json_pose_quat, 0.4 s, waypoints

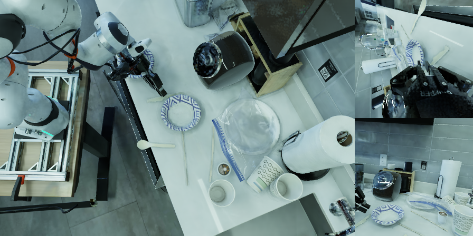R 461 85 60, 60 -59 -54, -38 38 -84, 21. Camera 533 -333 1071, -1 30 -95, 100 2 0
{"arm": {"position": [0.461, 0.085, 0.060], "rotation": [0.186, -0.339, 0.809, -0.442], "gripper": 0.021}}

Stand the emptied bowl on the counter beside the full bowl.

{"arm": {"position": [0.495, 0.052, 0.024], "rotation": [0.180, -0.338, 0.813, -0.439]}}
